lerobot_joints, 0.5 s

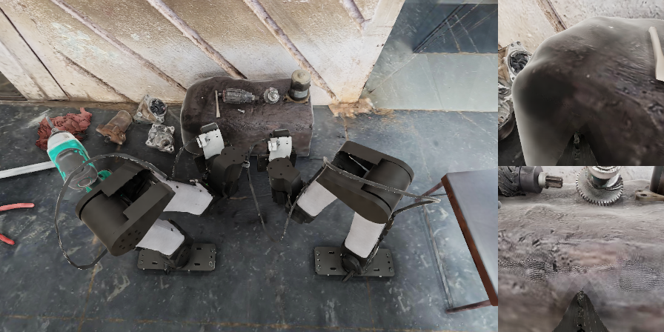R joints 53 101 20 70 43 9, 312 -12 117, 98 16 -13, 16 -99 -2, 0. L joints -40 79 14 43 -61 -22, 303 168 126, 90 38 -20, 39 -92 3, 0. Camera -164 30 842, 47 2 -88, 3 -100 -1
{"right_j1.pos": 52.9, "right_j2.pos": 100.9, "right_j3.pos": 20.2, "right_j4.pos": 69.9, "right_j5.pos": 42.5, "right_j6.pos": 9.2, "right_grip.pos": 0, "left_j1.pos": -39.8, "left_j2.pos": 79.1, "left_j3.pos": 14.0, "left_j4.pos": 42.8, "left_j5.pos": -61.3, "left_j6.pos": -21.8, "left_grip.pos": 0}

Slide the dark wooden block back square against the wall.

{"right_j1.pos": 52.7, "right_j2.pos": 104.3, "right_j3.pos": 24.1, "right_j4.pos": 69.8, "right_j5.pos": 47.7, "right_j6.pos": 10.4, "right_grip.pos": 0, "left_j1.pos": -35.0, "left_j2.pos": 81.3, "left_j3.pos": 14.4, "left_j4.pos": 50.4, "left_j5.pos": -54.8, "left_j6.pos": -19.0, "left_grip.pos": 0}
